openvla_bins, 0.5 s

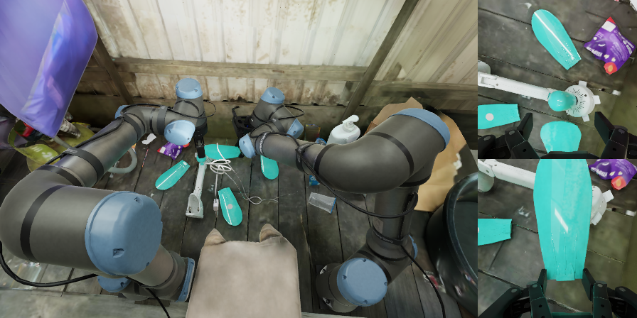R 2 -35 1075, -41 59 70, -27 -81 52, 53. L -154 -43 985, -4 52 85, -23 -83 50, 87. Camera 983, -1 -52 -86

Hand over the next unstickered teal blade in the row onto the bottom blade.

120 130 118 126 132 138 124 136 123 119 128 128 129 254
